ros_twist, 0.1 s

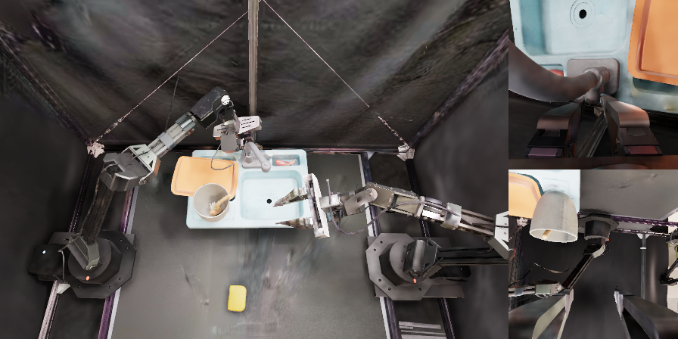R 73 -66 311, -9 89 -45, -99 -12 -5, 40. L 351 12 160, -15 -36 -92, -2 93 -37, 18. Camera -174 3 1055, 44 -1 -90, 1 -100 1

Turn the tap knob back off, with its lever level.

right_twist: {linear: {x: 0.000, y: 0.000, z: 0.000}, angular: {x: 0.00, y: 0.00, z: 0.00}}
right_gripper: {position: 0.040}
left_twist: {linear: {x: 0.000, y: 0.001, z: 0.000}, angular: {x: -0.34, y: 0.00, z: 0.01}}
left_gripper: {position: 0.013}
